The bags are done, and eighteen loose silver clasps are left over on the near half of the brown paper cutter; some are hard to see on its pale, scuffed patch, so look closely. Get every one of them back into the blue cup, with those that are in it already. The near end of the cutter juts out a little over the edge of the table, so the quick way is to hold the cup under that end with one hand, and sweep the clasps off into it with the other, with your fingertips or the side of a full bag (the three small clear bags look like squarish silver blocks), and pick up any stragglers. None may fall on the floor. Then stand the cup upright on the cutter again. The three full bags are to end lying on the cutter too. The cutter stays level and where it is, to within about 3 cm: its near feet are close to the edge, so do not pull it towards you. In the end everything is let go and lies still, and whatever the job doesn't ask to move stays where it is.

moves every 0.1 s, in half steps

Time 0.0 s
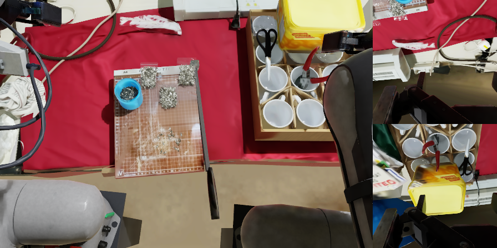C571 R574628328505588548401500510088e546585181 L422625344505588548400501510088e423585194

L528506504502494500500
L557514505504486500500
L559514505504486500500
L577518506506482500500
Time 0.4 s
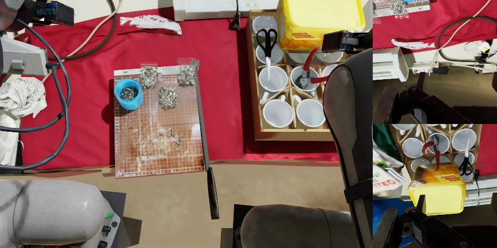C571 R574628328505588548401500510088e546585181 L428627344501588548400499504088e425585194

L583522505508480497500
L593526506510478497500
L573520504508482497500
L572526502510480497500
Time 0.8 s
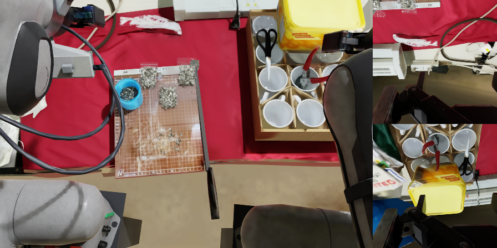C571 R574628328505588548401500510088e546585181 L439631345496586551400498494088e428585193

L574532502510478497500
L583540503512474497500
L566532503508480497500
L562540501510476499500
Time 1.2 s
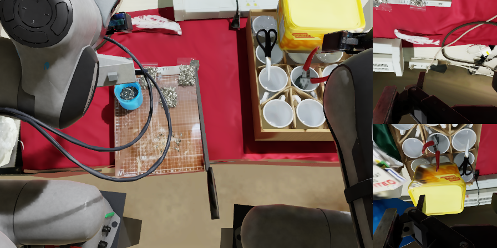C571 R574628328505588548401500510088e546585181 L450636345489584554401498483088e432586193

L560546501510472497500
L562554503510470499500
L558566501510466501500
L552574500512464501500
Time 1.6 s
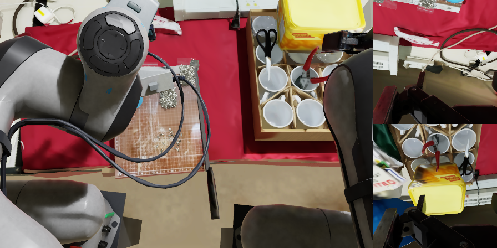C571 R574628328505588548401500510088e546585181 L459644343480581556405499469088e438587193

L542568501510466501500
L534574499512466501500
L528578496512464501500
L524572496510468501500
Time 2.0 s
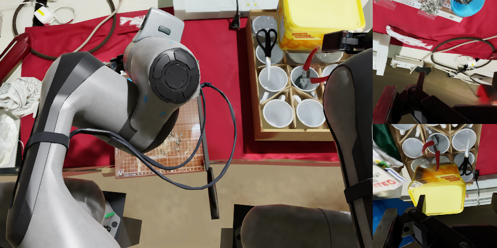C571 R574628328505588548401500510088e546585181 L464656342468577556412498452088e447589194

L517578493510468501500
L513582491510468501500
L511578491510468501500
L507582487508468503500
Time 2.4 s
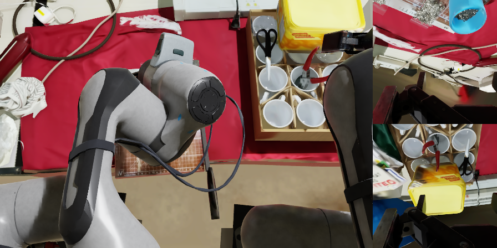C571 R574628328505588548401500510088e546585181 L465668339457572554421499439088e455592195

L503584486508468503500
L499584484506468501500
L499564488504474500500
L497554488502478500500e547520516
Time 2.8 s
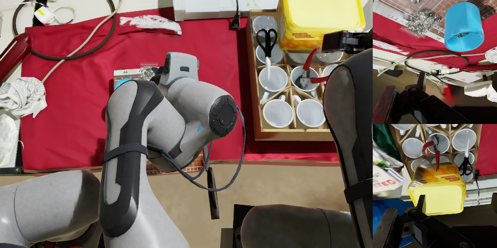C571 R574628328505588548401500510088e546585181 L464679337448568552429500429088e463594197

L497546488502480500500e541518513
L495544486502482500500
L493538489502482502500
L493532491502484500500
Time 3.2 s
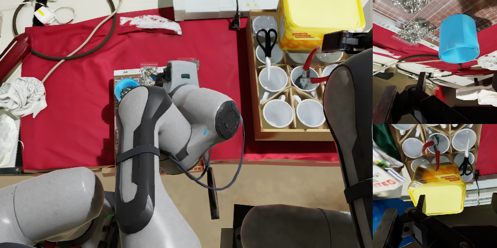C571 R574628328505588548401500510088e546585181 L463686335444567549434500424088e467596198

L495526492500486500500
L498522494500488500500
L498520494500488500500
L498520494502488500500
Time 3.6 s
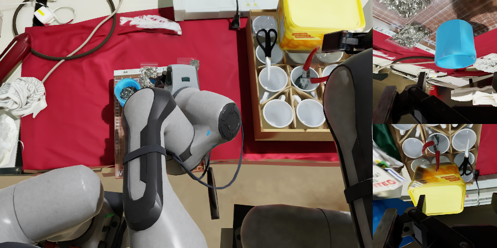C571 R574628328505588548401500510088e546585181 L462689334441566547437499422088e469597199

L498520494502488498500
L500516494500490498500
L500510496500492498500e512514501
L502506498500494498500e510512499
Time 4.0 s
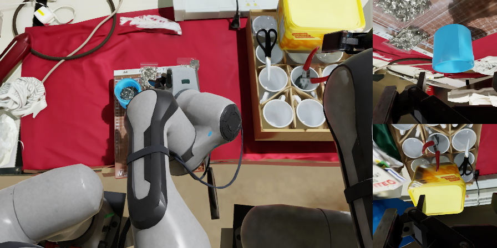C571 R574628328505588548401500510088e546585181 L462691333440566545439500420088e471598200

hold
hold
hold
hold
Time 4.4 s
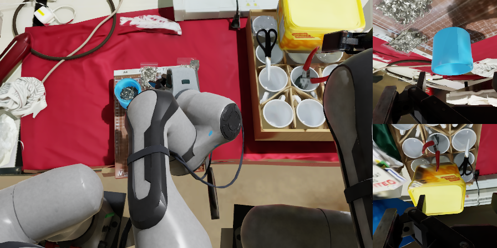C571 R574628328505588548401500510088e546585181 L462692333440567544441500420088e471598200

L498496504
L498496504
L498494504
L496494502
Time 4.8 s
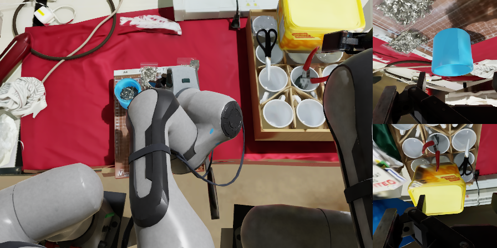C571 R574628328505588548401500510088e546585181 L462692333440567543442500419088e472598200

L496494502
L496494502
L498496502
hold
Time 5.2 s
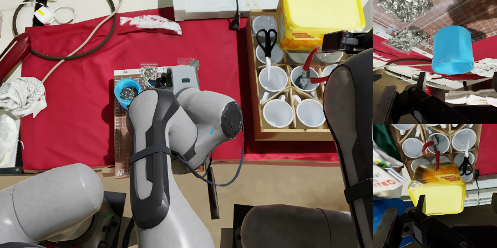C571 R574628328505588548401500510088e546585181 L462691333439566544442501419088e472599200

hold
hold
hold
hold
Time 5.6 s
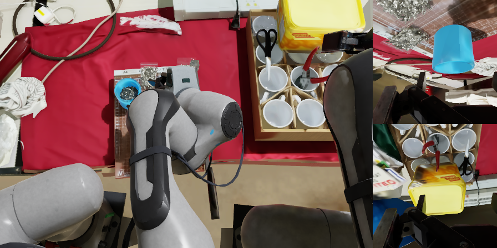C571 R574628328505588548401500510088e546585181 L462691333439566545441501419088e472600200

L496518502
L491536509
L479548518
L468552531
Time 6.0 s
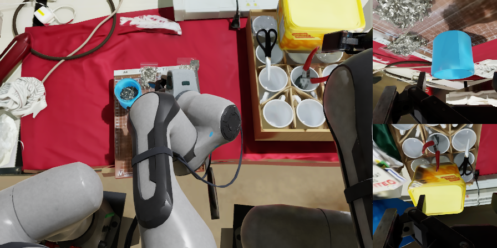C571 R574628328505588548401500510088e546585181 L461695334439565545441499419088e474601201

L470538529
L470534527
L474532520
L477534516
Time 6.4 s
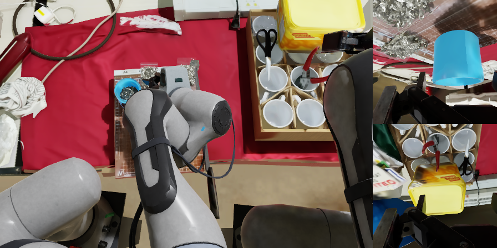C571 R574628328505588548401500510088e546585181 L456699338437564544442500419088e480602206

L485530509498502494500
L487528507498502494500
L491526507498502494500e512490523
L491526507497502492500e512490523
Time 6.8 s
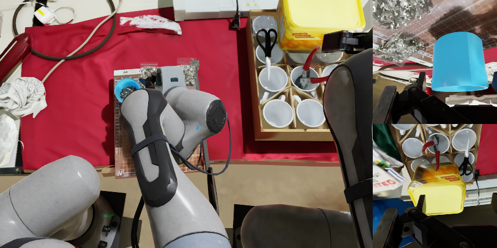C571 R574628328505588548401500510088e546585181 L454702339437564544442499418088e483603208

L491524509498502494500
L489520511
L489518511
L493516511
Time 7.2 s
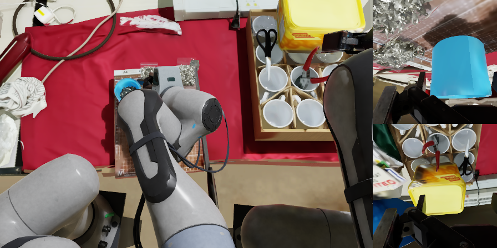C571 R574628328505588548401500510088e546585181 L452704340437565543442499418088e485604210

L497512506501504494500
L500510504501504494500
L502506502500504494500
L502506502
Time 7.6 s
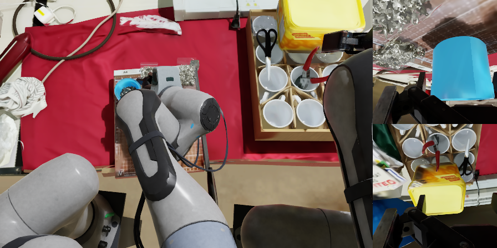C571 R574628328505588548401500510088e546585181 L452705341438565544442499419088e486604211

L502506502
L500506500
L500508496
L501510494
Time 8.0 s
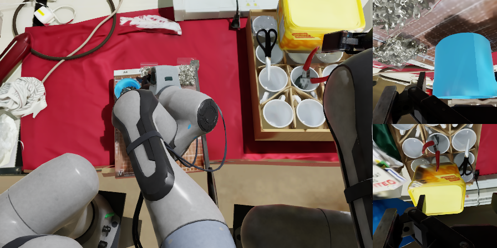C571 R574628328505588548401500510088e546585181 L451704342439564546441500420088e486604212

L503510492
L505510492
L503506494
L502504498
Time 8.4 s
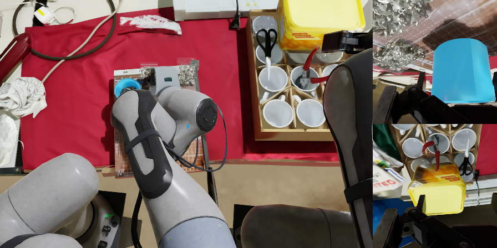C571 R574628328505588548401500510088e546585181 L452706341440566544441500419088e486602213

L500500500
hold
L498496502
L500496502
L500496502
L500496502
L500496502
L500496502
L500496502
L500496502
L500496502
L500496502
L500496502
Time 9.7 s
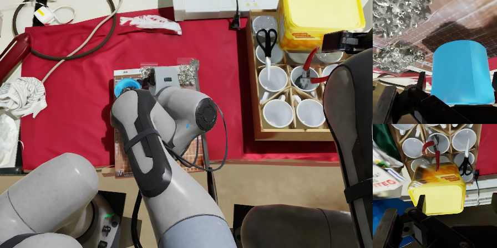C571 R574628328505588548401500510088e546585181 L452706341440567544441500419088e486601213

R500500500500500500482 L500496502502500502460
R500500500500500500482 L500496502502500502460
R500500500500500500483 L500496502502500502460
L500496502502500502460
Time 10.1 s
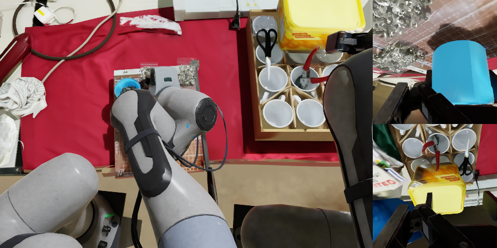C571 R574628328505588548401500510070e546585181 L452706341440567544441500419072e485601213

L500496502502500502460
L500496502502500502460
L500466500
L500436498
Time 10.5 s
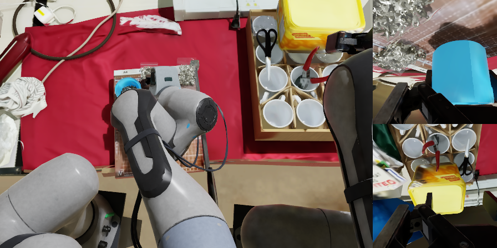C571 R574628328505588548401500510070e546585181 L452704341440567544441500419072e484601212

L498440496
L499430484
L496426474500498504490
L494412470e440518425
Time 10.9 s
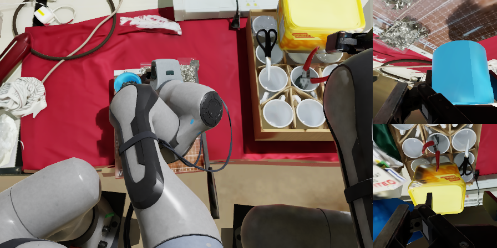C571 R574628328505588548401500510070e546585181 L454694339440567544442501418072e478600206

L492432479
L496432470500498504490
L495432460500496506490
L496424450499496506490
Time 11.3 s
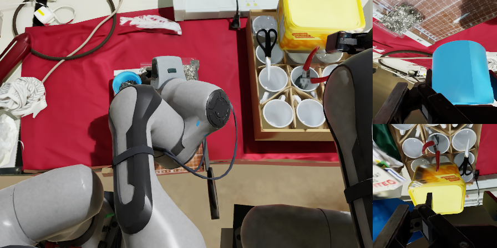C571 R574628328505588548401500510070e546585181 L455686335440567543443502418072e471601198

L497440462
L502444454
L501450444
L502446432e425552438
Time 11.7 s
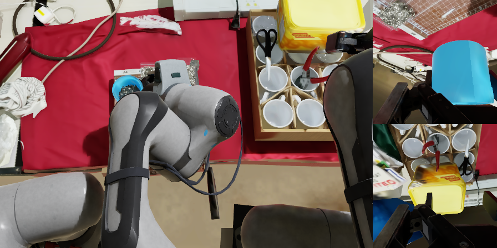C571 R574628328505588548401500510070e546585181 L458676326439567542444501417072e459604189

L500458448e444548450
R480508504494498500500 L501460444
R462518505488498501500 L503462438500506504490
R443526509482496501500 L504462425500506504490
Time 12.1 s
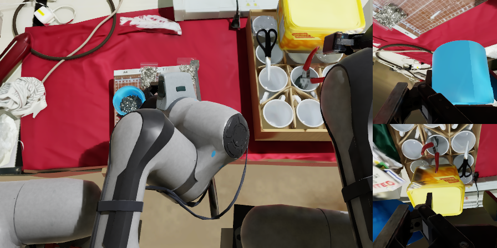C571 R573628328505588547400500510070e546585181 L460672318439567543443501418072e450608183

R449522510486498501500 L501472442500506504490
R437524513482498503500 L501474438500508504490
R425528516478498506500 L501478436502510504490
R411532517474496506500 L500478428502510502490
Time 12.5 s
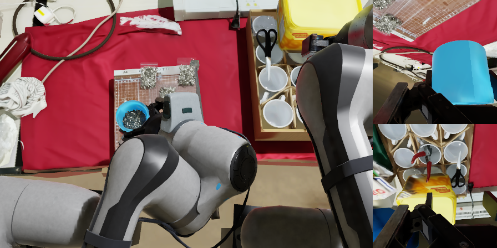C571 R564634329504592539400502507070e547581185 L463668306441567546438500421072e434613177

R423522518476496506500 L497482440502508502490
R421524519476496506500 L499484438502510502490
R419528519474498506500 L499486434502510502490
R411534519472498506500 L500486426502512502490
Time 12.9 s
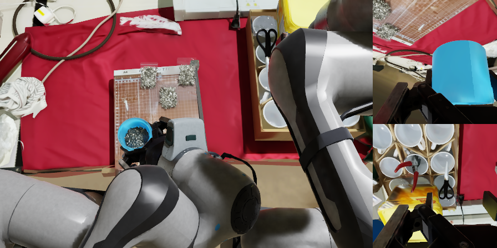C571 R553639331503596529400501504070e549575192 L465666295445567550433500426072e419617176

R423526516476498504500 L499488440502508502490
R421528519474498504500 L505492437502512502490
R419530517474498504500 L509498433502514502490e417508519
R409536518472496504500 L514504425502514500490e416502523
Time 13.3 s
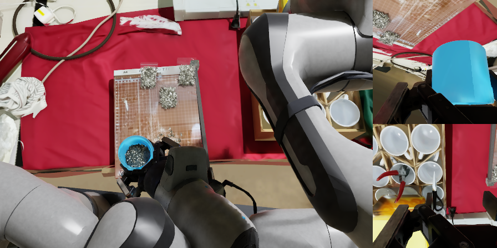C571 R543645333502598518400502502070e550568202 L467665285449566555427500431072e405620178

R423528516476498504500 L513506435500512500490
R421532517476498504500 L515524439500514502490
R419534517474498504500 L517542444498514502490
R411540515472498504500 L521560442498516502490
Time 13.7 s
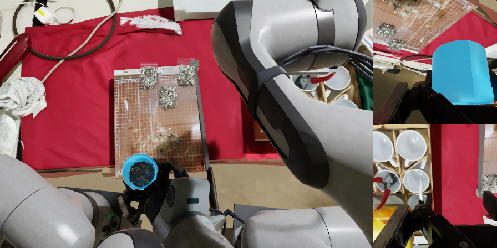C571 R533651334502600507400502499070e549563213 L469667276455566560421502439072e394621182

R425532514476500504500 L518558450496510502490
R423536514476500504500 L519570458496510502490e485484511
R421540515476500502500 L519582466496512502490e493480509
R413544513474498502500 L524596470494512502490
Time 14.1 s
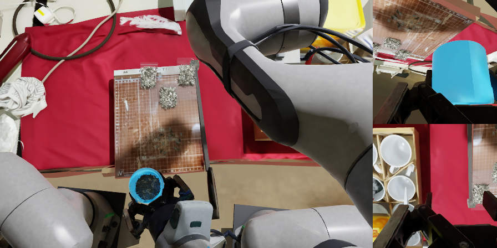C571 R523658336502600497400502497070e548560225 L472674271460565565416503445072e389623184

R425534510478500502500 L518586474494510502490
R423538512476500504500 L512592481492508503490
R421542513476500504500 L513598483492508503490
R415548511474500502500 L513610485490510503490
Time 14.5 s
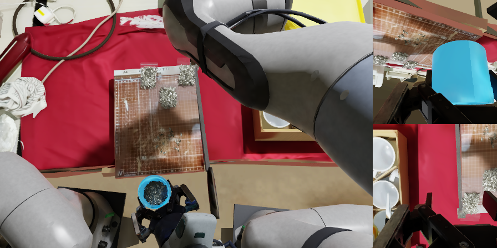C571 R513665337502599488400501494070e546558237 L476685269464564568413503452072e388623184

R427540510478500502500 L505596490490506503490
R427546510478500502500 L504598496490506503490e529478492
R427550510478500502500 L502600500490504503490e537484485
R420556509476502502500 L504610506490504503490
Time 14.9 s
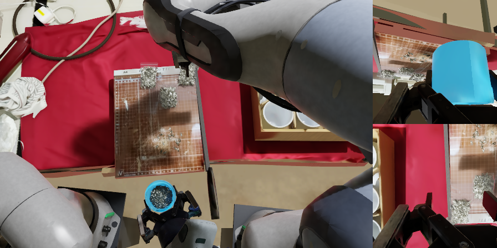C571 R504673338503598479400501492070e544559251 L478696268469564570410503457072e390624183

R432544506480502502500 L500592506492502503490
R430550508480502502500 L500594506490502503490
R432554506480502502500 L502598502490502503490
R430558506480502500500 L504608498488504503490
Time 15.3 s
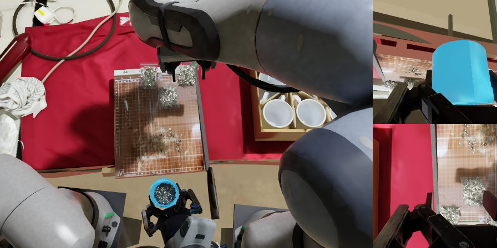C571 R496682338503596471400501491070e541561263 L480707271472563573408504461072e393626181

R438550505482502499500 L500596496488502505490
R446548504484502499500 L498588494488500505490
R456542506488502499500 L498578494488500503490e547500482
R464534505490502499500 L497572492488500503490e541500485
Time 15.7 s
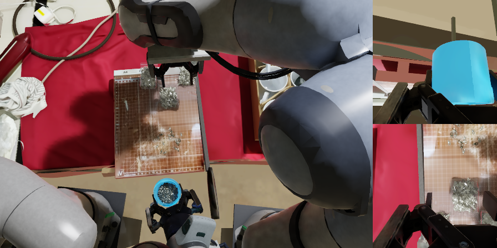C571 R489690339503593464400500491070e538565273 L481717273473563573407503463072e398629178

R468528505492502499500 L496564494488500503490
R472522504494502499500 L498556496488500503490
R476518504 L498548496490500503490
R478516504 L498544496490500503490
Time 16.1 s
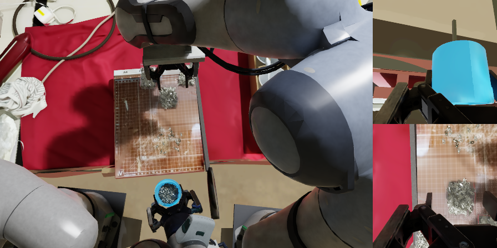C571 R486694338503592461400499491070e537568278 L481722273474563573407503464072e401630177

R480514504 L498542496490500503490
R480514506498502498500 L498542496490500503490
R480516506 L498540498490500503490
R483514507 L498536498490500503490
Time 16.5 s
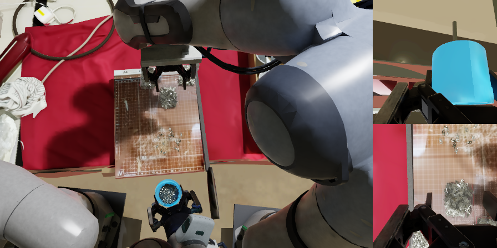C571 R485696338503592460400499491070e536569280 L481725273474564573406503465072e402631177

R485510507 L500530498490500503490e518510495
R489504509 L500526498492500503490e514510495
R491502509 L500522498492500503490
R491500509 L500520498492500503490
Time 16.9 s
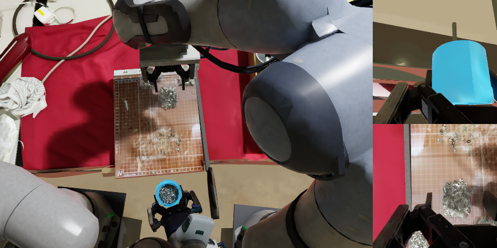C571 R484697338503591460400499492070e536570281 L481726273474564572406502465072e403631177

R493500507 L500520498492500503490
R494502504 L500520498492500503490
R498502502 L500516500
R502502502 L500512502
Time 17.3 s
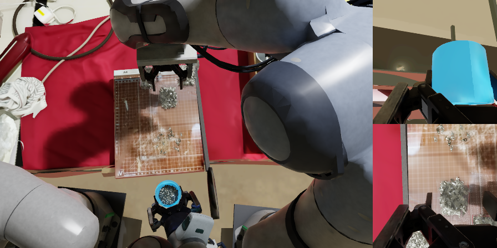C571 R483697339502592460400499493070e535570281 L481728273474566570406501465072e404631176

R504502502 L502506502
R504502502
hold
hold
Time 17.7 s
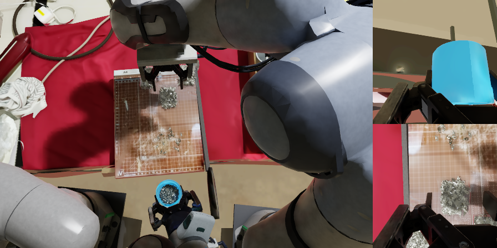C571 R483697339503592460400500492070e535570282 L481729273473566570406500465072e405632176

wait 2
R497518508498492500500 L507498511500510500490
R489538515498484500500 L518498525500520500490
R489556513498486500500 L523498536502528500490
R487564509498488502500 L522494546502530500490
